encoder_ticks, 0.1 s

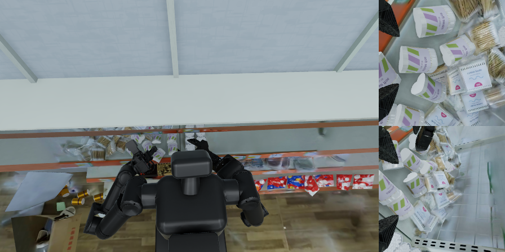R joints 14 -19 21 -158 -18 63 8, 345 31 148, 63 69 -35, 71 -70 -9, 81. L joints 26 38 9 -152 106 28 81, 338 241 77, 61 3 -79, 43 -85 30, 76. Camera -191 16 1289, 50 -3 -87, -5 -100 0
2208,1835,2286,252,1848,2766,2136,81,2338,2483,2152,317,3253,2372,2974,76

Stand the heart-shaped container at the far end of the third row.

2208,1835,2286,252,1848,2766,2136,81,2310,2488,2119,385,3219,2389,2917,76
